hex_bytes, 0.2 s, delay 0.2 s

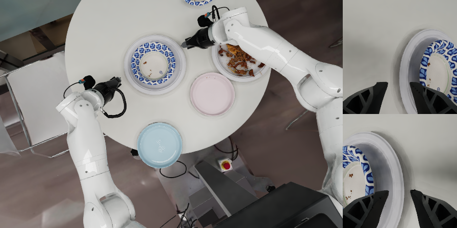R 62 908 375, -57 81 9, 77 50 40, 25. L -214 884 214, 22 81 53, 74 -50 45, 26. Camera 971, 0 100 10, 100 0 0

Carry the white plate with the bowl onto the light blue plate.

7EF803821800800800A3F7D482487B800800800A42
